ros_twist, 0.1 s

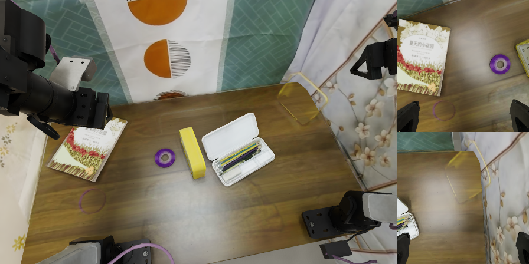R 283 -360 323, 48 -2 -87, -2 -100 1, 90. L 279 277 293, 37 -9 -93, -26 -96 -1, 80. Camera 3 86 665, 47 -7 -88, -16 -99 0

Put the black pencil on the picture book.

right_twist: {linear: {x: 0.000, y: 0.000, z: 0.000}, angular: {x: 0.00, y: 0.00, z: 0.00}}
right_gripper: {position: 0.090}
left_twist: {linear: {x: 0.000, y: -0.140, z: -0.059}, angular: {x: 0.02, y: 0.23, z: -0.42}}
left_gripper: {position: 0.065}
